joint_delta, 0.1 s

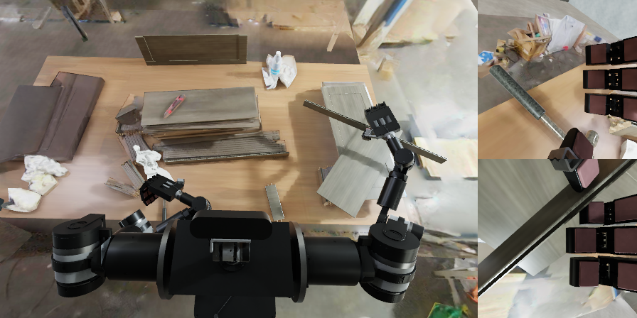R joints 134 -52 -85 -61 -94 -40 93, 696 -715 270, 45 55 -71, 81 -58 6, 9, tips -19 94 159, -32 115 144, -39 117 105, -36 137 81. L joints 57 93 148 75 67 -121 134, 331 418 102, 56 28 -78, 29 -95 -13, 41, tips -21 -98 158, -31 -139 155, -38 -160 132, -37 -178 104. Camera -38 -15 1370, 43 1 -90, 2 -100 0

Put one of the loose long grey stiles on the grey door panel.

R532508518609546528399498t500500500i500500500m500500500r500500500 L505502496496501498501499t499501501i500501499m500500500r500501500
